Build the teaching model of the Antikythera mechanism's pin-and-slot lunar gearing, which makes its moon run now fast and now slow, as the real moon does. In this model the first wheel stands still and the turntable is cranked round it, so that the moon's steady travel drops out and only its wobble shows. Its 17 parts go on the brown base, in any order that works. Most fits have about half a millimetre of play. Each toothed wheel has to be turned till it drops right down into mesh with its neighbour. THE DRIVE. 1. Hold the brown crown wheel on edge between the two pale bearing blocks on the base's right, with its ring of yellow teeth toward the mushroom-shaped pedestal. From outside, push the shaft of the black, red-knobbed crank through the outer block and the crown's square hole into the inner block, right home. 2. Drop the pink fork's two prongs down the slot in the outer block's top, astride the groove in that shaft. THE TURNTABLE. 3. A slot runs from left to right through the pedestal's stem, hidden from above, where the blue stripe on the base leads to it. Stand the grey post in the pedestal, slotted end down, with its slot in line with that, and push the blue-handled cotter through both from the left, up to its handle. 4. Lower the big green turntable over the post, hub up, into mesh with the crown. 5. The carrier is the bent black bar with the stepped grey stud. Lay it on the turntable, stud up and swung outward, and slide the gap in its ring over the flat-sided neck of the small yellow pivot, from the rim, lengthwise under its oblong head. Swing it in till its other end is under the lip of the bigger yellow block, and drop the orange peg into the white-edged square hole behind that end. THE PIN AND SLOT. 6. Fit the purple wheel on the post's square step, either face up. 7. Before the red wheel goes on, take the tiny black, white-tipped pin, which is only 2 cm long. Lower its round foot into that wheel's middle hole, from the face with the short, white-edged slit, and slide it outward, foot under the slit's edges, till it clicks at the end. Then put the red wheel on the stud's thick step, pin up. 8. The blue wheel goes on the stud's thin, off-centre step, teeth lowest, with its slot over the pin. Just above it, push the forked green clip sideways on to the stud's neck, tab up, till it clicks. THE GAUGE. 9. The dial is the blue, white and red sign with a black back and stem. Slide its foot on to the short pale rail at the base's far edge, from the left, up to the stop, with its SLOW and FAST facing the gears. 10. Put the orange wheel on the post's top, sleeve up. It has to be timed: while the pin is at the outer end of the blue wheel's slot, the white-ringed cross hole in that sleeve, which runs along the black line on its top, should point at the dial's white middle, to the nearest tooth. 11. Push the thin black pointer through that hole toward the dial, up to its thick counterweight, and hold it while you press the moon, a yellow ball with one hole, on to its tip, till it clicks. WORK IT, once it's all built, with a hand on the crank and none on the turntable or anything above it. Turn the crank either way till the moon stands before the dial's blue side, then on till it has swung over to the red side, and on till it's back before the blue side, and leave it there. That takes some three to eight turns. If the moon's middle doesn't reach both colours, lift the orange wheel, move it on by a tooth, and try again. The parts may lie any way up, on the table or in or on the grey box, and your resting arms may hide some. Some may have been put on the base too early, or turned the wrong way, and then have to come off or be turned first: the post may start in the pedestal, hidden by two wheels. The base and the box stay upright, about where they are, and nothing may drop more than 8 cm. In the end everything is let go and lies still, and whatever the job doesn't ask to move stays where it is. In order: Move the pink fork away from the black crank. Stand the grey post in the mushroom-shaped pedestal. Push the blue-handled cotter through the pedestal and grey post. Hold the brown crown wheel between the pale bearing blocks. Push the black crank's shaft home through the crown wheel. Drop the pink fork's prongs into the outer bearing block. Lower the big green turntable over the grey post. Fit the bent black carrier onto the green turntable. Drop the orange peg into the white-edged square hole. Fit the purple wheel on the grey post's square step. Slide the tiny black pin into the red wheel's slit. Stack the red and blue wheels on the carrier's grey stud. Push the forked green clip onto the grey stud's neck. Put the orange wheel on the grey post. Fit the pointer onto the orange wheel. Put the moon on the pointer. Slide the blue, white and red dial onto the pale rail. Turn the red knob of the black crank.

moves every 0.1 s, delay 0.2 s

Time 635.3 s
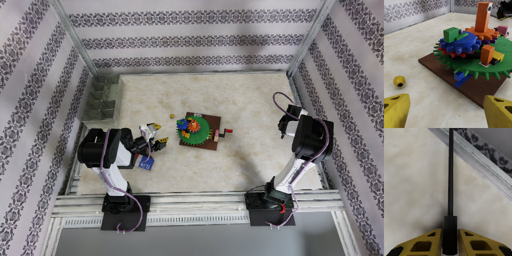C560 R626739389546573551575499434012 L465719366582518555555503417065

R500499500500500500490
R500499500500500500490
R500496499
R499493498498500500490
R499488497
R498485496497500501490
